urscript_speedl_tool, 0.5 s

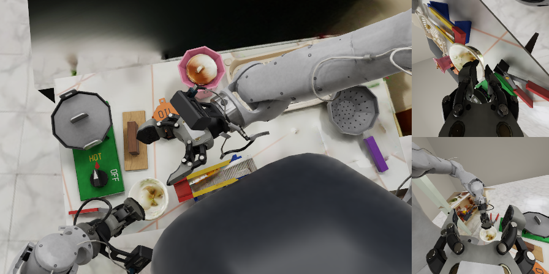R -97 666 101, -83 -6 -56, -55 26 79, 103. L -168 916 17, 50 77 40, -56 64 -53, 12. Camera 1011, 0 98 21, 100 0 0

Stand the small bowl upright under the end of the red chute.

speedl(in_tool([0.000, 0.000, 0.000, 0.00, 0.00, 0.00]), a=5) # right
rq_move(35) # right
speedl(in_tool([0.002, 0.032, 0.032, -0.31, -0.05, 0.04]), a=5) # left
rq_move(255) # left
